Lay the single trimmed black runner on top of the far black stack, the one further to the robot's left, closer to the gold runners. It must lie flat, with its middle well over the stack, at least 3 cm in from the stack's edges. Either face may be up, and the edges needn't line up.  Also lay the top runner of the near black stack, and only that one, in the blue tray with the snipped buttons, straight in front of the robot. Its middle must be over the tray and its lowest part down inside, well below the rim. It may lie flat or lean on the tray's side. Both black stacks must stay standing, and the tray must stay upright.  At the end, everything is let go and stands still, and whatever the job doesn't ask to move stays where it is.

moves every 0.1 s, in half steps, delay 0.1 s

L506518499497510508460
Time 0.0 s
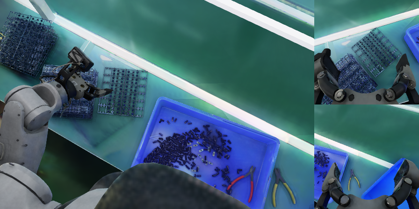C574 R639668258507558581599502490121e586675161 L454696329555560558571503429121e404682220

L514534500494518515460
L518540500492526519460
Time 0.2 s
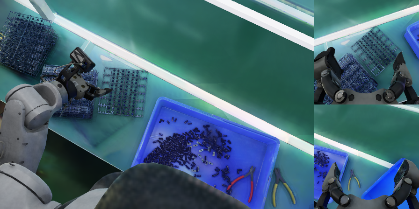C574 R639668258507558581599502490121e586675161 L455699329555564553566505425090e402682223

L520540501491528521460
L516536502494526519460
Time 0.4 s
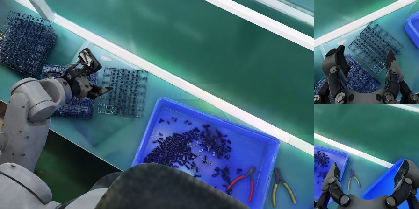C574 R639668258507558581599502490121e586675161 L457703329555570546558508419064e399682228

L516530502494524517460
L512528501492524519470e456474563
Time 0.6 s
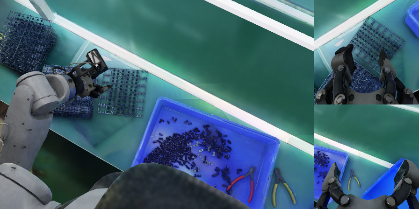C574 R639668258507558581599502490121e586675161 L458707329554574539550509414034e396680234

L512526501492524519484e451466568
L510528501494524519495
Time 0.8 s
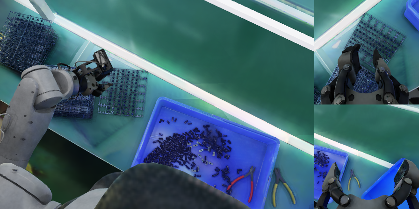C574 R639668258507558581599502490121e586675161 L460709329552579532542509410019e392678241

L512528500494524519500
L512528500494524519500e469460573
